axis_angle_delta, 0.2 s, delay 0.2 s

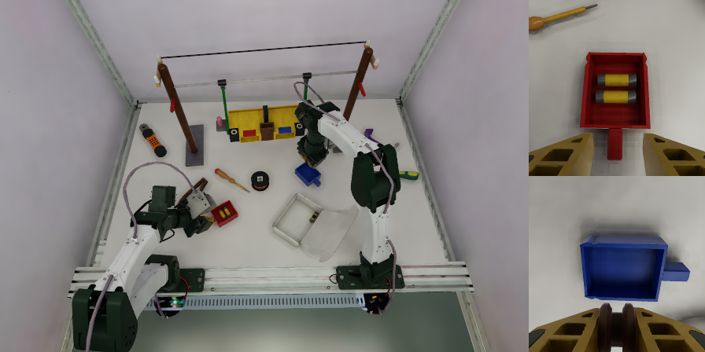R 373 -144 89, 0 1 -100, -78 -62 -1, 17. L 186 199 66, 35 -58 -73, -85 -52 2, 31. Camera -172 10 950, 50 0 -87, -1 -100 -1

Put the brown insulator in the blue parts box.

right position: 0.1 -0.2 -1.8; rotation: -0.49 0.69 -0.53 0.9; gripper: 0.0
left position: 0.0 0.0 0.0; gripper: 3.2
